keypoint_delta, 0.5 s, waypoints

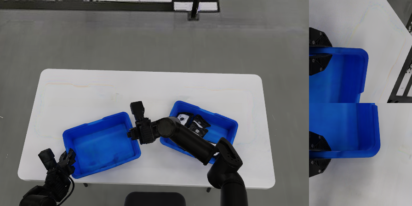R -109 1282 425, -30 92 25, 92 21 32, 14. L -396 1278 335, -8 69 71, 92 -23 33, 14. Camera 1341, 0 91 42, 100 0 0

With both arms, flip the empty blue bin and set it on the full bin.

R508436487495472559469466552 L493433505508475517516476525
